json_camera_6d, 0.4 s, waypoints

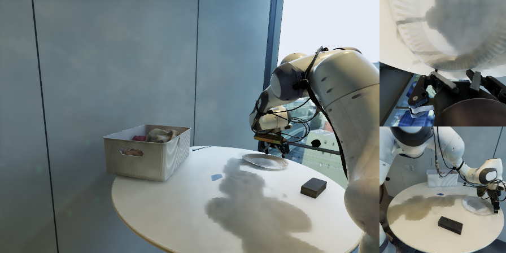R 480 172 1055, 21 91 35, -66 -13 74, 87. Camera 339, 3 -99 -16
{"arm": {"position": [0.480, 0.172, 1.055], "rotation": [-0.722, 0.384, -0.575, -0.660, -0.132, 0.740], "gripper": 0.087}}

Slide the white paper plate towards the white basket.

{"arm": {"position": [0.425, 0.179, 0.989], "rotation": [-0.707, 0.393, -0.588, -0.677, -0.136, 0.723], "gripper": 0.087}}
